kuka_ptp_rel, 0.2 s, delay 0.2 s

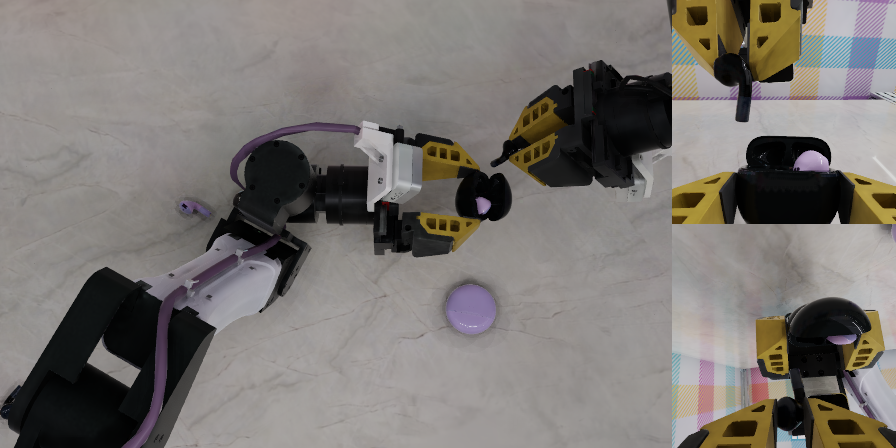R joints -2 120 99 -64 -48 103, 423 -193 140, 8 74 -67, -98 18 8, 15. L joints -35 155 98 68 64 -11, 400 -151 84, -14 -99 7, -99 15 4, 49. Camera 180 -3 780, 28 -3 -96, -10 -100 0

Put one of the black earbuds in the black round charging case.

R: PTP_REL {A1 -0.04, A2 0.05, A3 0.16, A4 -0.16, A5 0.03, A6 -0.32}
R: GRIP(0.2)
L: GRIP(6.2)
